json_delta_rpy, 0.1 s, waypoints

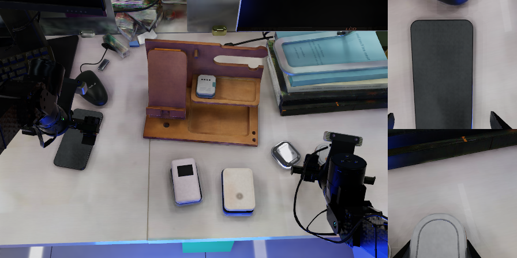R 363 -329 34, 80 -15 -58, -19 -98 0, 47. L 424 247 69, 26 -5 -97, -21 -98 0, 87. Camera -14 -13 854, 49 -2 -87, -3 -100 1

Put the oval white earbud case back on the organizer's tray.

{"right": {"position": {"x": 0.0, "y": 0.0, "z": 30.0}, "rotation": {"roll": 0.2, "pitch": -0.2, "yaw": -0.3}, "grip": 0.32}, "left": {"position": {"x": -0.5, "y": -0.4, "z": -0.5}, "rotation": {"roll": 0.0, "pitch": -0.1, "yaw": 0.2}, "grip": 1.00}}
